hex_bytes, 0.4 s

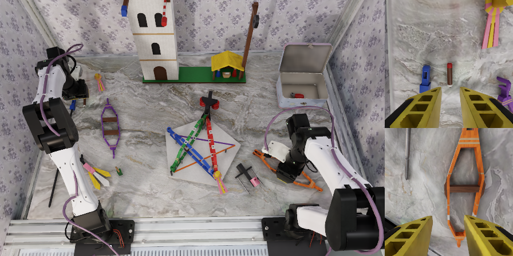R 299 896 331, 0 100 0, 57 0 82, 40. L -457 896 645, -4 97 25, 99 0 15, 21. Camera 953, -2 87 49, 100 2 0

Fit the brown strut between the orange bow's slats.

8118349057CD81380292783A7ED9027FF8407E9C32
